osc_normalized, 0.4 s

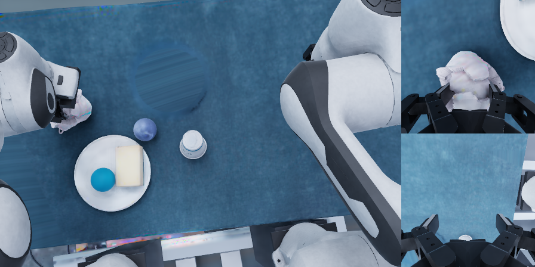R 323 -246 300, -4 -2 -100, -100 -1 4, 85. L 464 317 81, 0 0 -100, -97 24 0, 51. Camera 125 10 994, 22 -3 -97, -15 -99 0

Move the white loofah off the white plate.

[0.000, 0.000, 0.000, 0.000, 0.000, 0.000, -1.00, 0.004, 0.007, -0.001, 0.002, -0.004, 0.004, -1.00]
